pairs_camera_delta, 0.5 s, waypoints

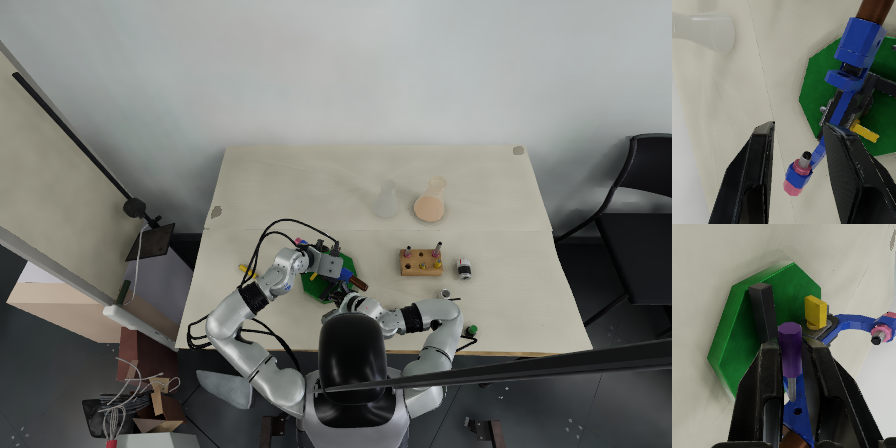R -6 202 1003, -53 -4 85, -50 -80 -35, 11. L -28 83 955, 42 2 91, -24 97 8, 27. Camera 1053, -3 -53 -85

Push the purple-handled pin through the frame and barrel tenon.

R: position x=+0 y=-1 z=+0 rotation rx=+0.2 ry=-0.1 rz=+0.2 grip=-11 | L: position x=-2 y=+62 z=+30 rotation rx=-34.1 ry=+0.9 rz=-12.6 grip=+2
